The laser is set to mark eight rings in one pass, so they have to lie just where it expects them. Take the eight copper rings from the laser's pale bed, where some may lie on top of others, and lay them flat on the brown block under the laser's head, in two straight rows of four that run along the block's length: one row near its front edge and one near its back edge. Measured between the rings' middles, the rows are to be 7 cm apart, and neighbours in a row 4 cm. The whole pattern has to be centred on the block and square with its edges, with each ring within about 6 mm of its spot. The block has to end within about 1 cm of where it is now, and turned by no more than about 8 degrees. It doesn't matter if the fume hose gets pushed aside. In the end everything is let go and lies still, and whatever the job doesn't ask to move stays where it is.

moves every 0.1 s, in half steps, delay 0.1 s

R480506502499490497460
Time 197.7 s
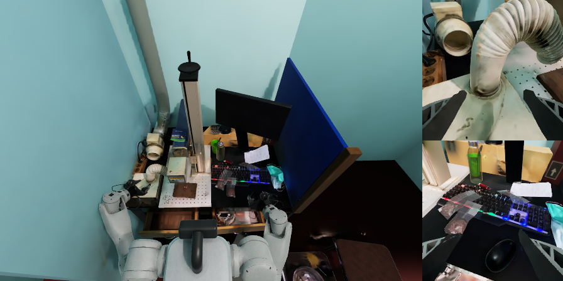C549 R557756365479556580596497527082e547747242 L383760389532558575592500461083e401747275

R461512504497482497460
R425524505496474494460
R398532510496468494476
R377536511496464494488
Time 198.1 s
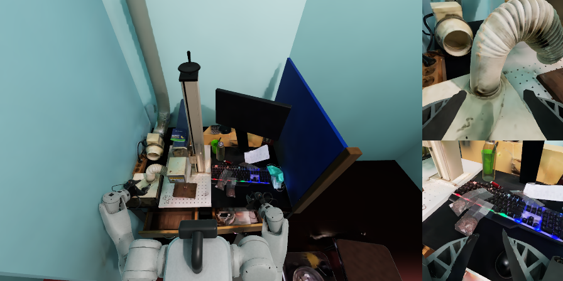C549 R547759366470558576592495540033e551746243 L383760389532558575592500461083e401747275

R370538513494462494500
R364540513494458494500
R365540516494458492500
R369542517494458492500
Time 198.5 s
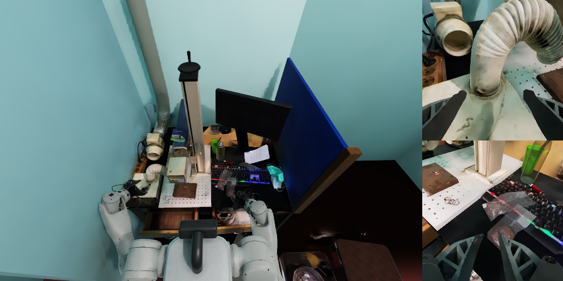C549 R521767369454563563577493563026e557747251 L383760389532558575592500461083e401747275

R374542519494460494500
R393540520496462494500e497514589
R405536522496464492500e488510589
R424530522496470494500
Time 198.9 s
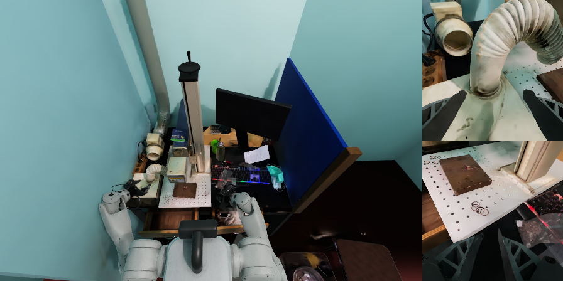C549 R498776372443568546557493582026e559749268 L383760389532558575592500461083e401747275

R437526520497472495500
R459520516499484497500
R471514512499492497500
R483510507
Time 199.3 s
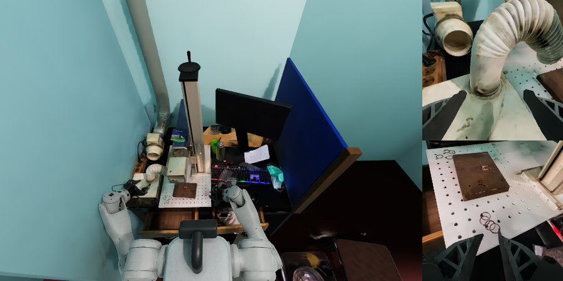C549 R487781375438570535543493590026e557750280 L383760389532558575592500461083e401747275

R490504505
R497502501
R497500501
hold
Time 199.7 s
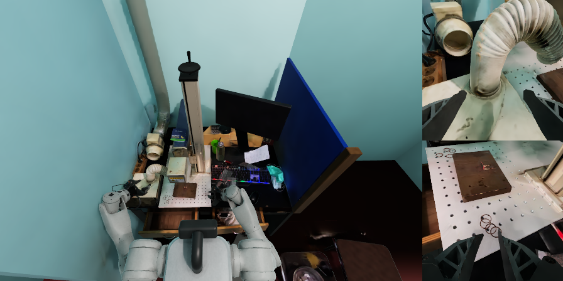C549 R485782376438571534542493590026e556750282 L383760389532558575592500461083e401747275

hold
R492510506
R487520508
R487526508
R489526509
R492524506
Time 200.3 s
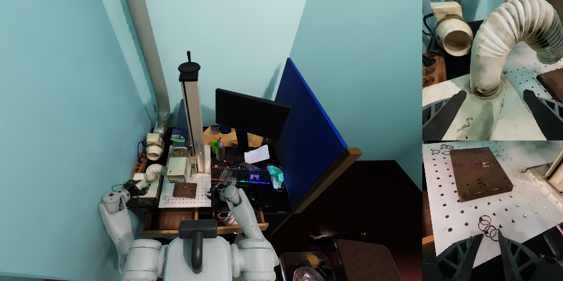C549 R483786377438571534542493590026e554751282 L383760389532558575592500461083e401747275

R494522504
R497516501
R498512499
R498506499
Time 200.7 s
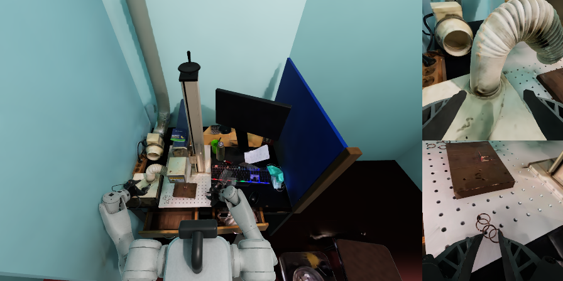C549 R482789378438571534542493590026e553751283 L383760389532558575592500461083e401747275

R498504499
R501504498
R501504498
R501504498
R501504498
R501504498
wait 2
R501502498500500500487
R501502498500500500487
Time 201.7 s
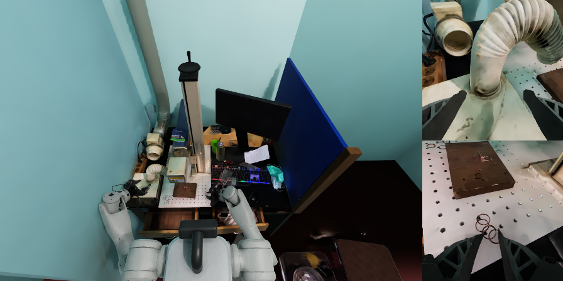C549 R482789379438571535542493590024e553751283 L383760389532558575592500461083e401747275

R501502498500500500492
hold
R501488498
R501474498
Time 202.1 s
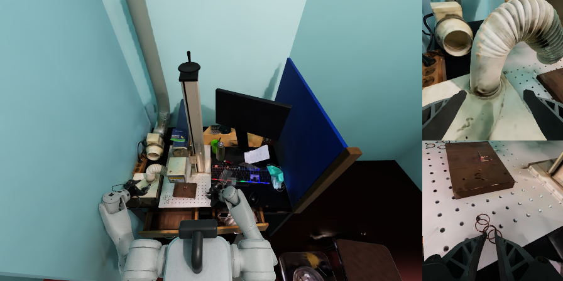C549 R482789378438571535542493590017e553751283 L383760389532558575592500461083e401747275

R499462502500500500507
R500454506
R500464506
R501476504
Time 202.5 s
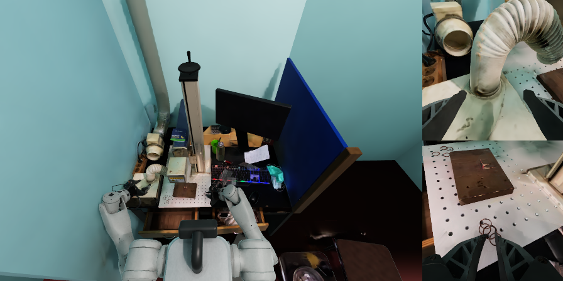C549 R482784378438571534542494590017e554751284 L383760389532558575592500461083e401747275

R501486504
R501490504
R501492504
R501492504
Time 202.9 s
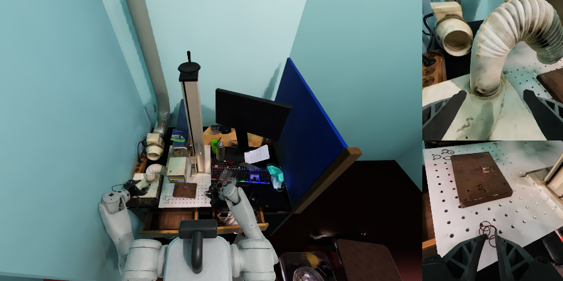C549 R482783378438571534542494590017e554751284 L383760389532558575592500461083e401747275

R501492504
R501492504
R501496503
hold
hold
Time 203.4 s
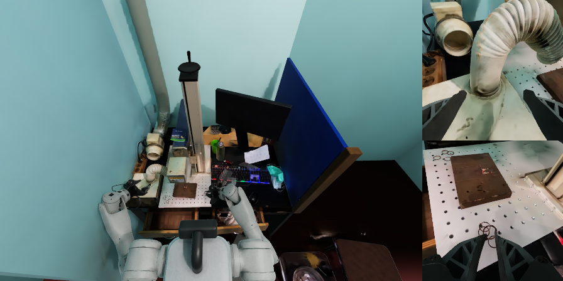C549 R482782378438571534542493590017e553750285 L383760389532558575592500461083e401747275

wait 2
R484498510
R467498517497500501500
R433496531495500503500
R415496544495500503500
R401494548497498503500
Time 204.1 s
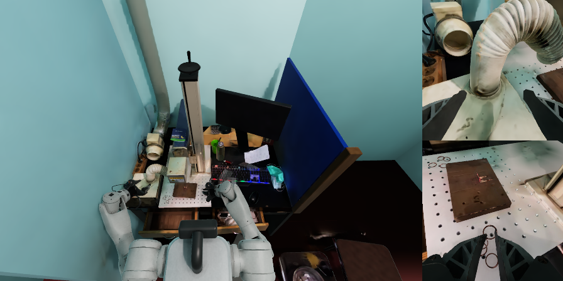C549 R473781383438571533543495590017e548750291 L383760389532558575592500461083e401747275

R403496549495498503500
R413504542
R429510538496500501500e431486539
R455520521e448492517
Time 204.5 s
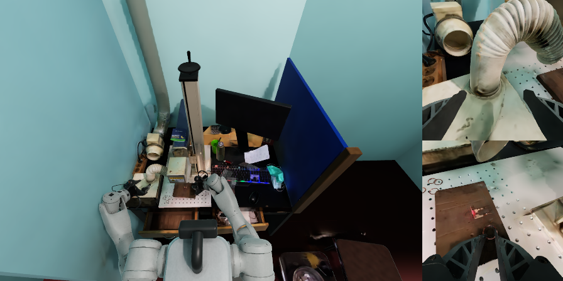C549 R456781392436571531542498591017e535748302 L383760389532558575592500461083e401747275

R474522510
R492522504
R496512501
R497504501
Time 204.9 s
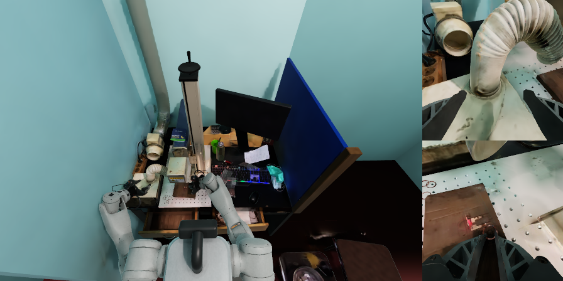C549 R451785394436571530542500591017e529747304 L383760389532558575592500461083e401747275

hold
hold
hold
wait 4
R498500499500500500514
